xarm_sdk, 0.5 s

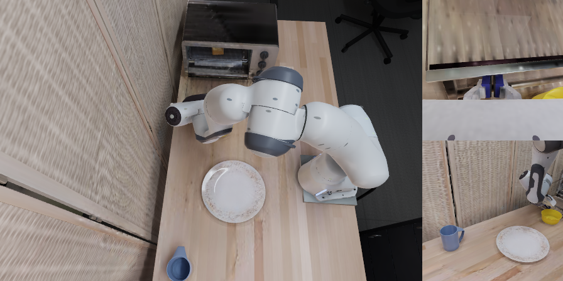R 498 -298 27, -26 -60 -76, -97 14 22, 2. Camera 408 351 1084, 3 -42 -91, -100 -6 0
arm.set_servo_cartesian([497.7, -297.8, 27.4, 164.1, -37.7, -88.4])
arm.set_gripper_position(26)

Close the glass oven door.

arm.set_servo_cartesian([497.8, -304.9, 60.8, 165.3, -40.8, -88.2])
arm.set_gripper_position(37)
